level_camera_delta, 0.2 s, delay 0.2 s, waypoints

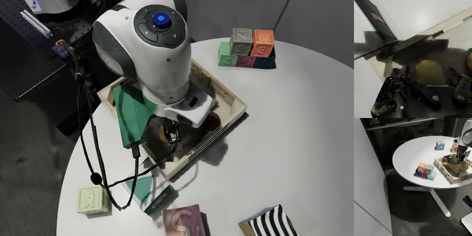R -19 546 236, 0 100 0, -26 0 97, 87. Camera 571, 0 89 46, 100 0 0

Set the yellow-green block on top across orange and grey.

R485436486500500500500
